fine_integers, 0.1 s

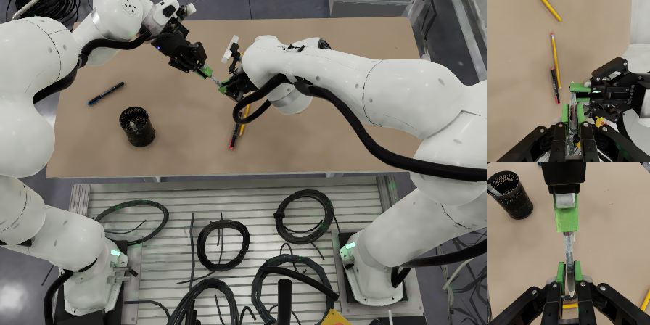R 422 13 141, 24 67 -70, 94 -34 0, 10. L 440 66 185, -24 -66 -71, -23 -67 71, 9. Camera -227 -4 1049, 41 -3 -91, -3 -100 1
42156,1289,14146,-20905,-14694,-8739,1014,44023,6554,18479,23305,-3982,-1737,906

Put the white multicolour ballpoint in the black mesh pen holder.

42124,559,14768,-20970,-14711,-8631,3067,44363,7272,19087,23304,-3983,-1734,12
